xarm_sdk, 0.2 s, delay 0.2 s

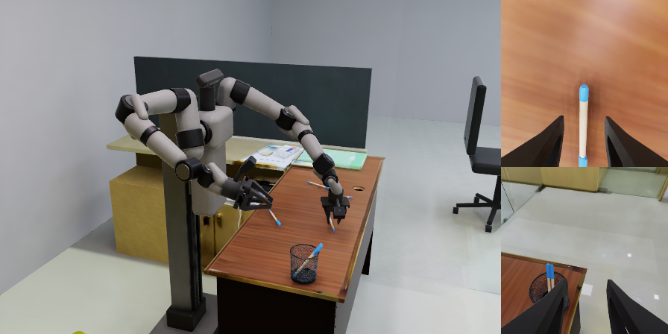R 402 -435 299, 93 19 -32, 20 -98 0, 35. L 526 36 35, -3 9 -100, -95 -31 0, 34. Base. Camera 748 -1625 857, -30 89 -34, 95 32 0
right.set_servo_cartesian([402.3, -435.4, 298.8, -179.9, -71.4, 11.6])
right.set_gripper_position(330)
left.set_servo_cartesian([526.4, 36.2, 35.0, 179.8, 5.5, -71.8])
left.set_gripper_position(325)
base.move(0.0, 0.0, 0.0)

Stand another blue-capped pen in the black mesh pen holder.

right.set_servo_cartesian([402.3, -435.4, 298.7, -180.0, -71.3, 11.8])
left.set_servo_cartesian([525.6, 36.2, 27.1, 179.7, 5.5, -71.8])
left.set_gripper_position(331)
